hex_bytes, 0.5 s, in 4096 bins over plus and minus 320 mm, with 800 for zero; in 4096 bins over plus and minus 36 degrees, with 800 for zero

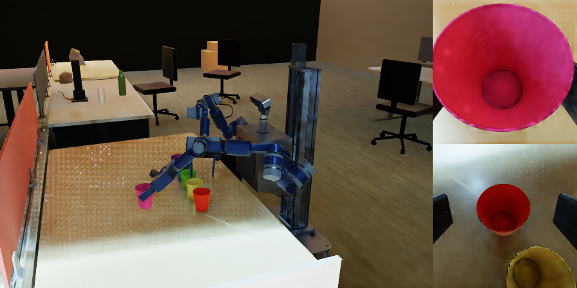R -61 704 1547, -4 70 -72, -100 0 5, 86. L -283 726 1416, -71 69 12, 17 0 99, 73. Base. Camera 854, 0 34 94, 100 0 0

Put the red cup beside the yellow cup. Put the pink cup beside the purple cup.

7EE89C78B76F7E483C000800800800800800800677800800803
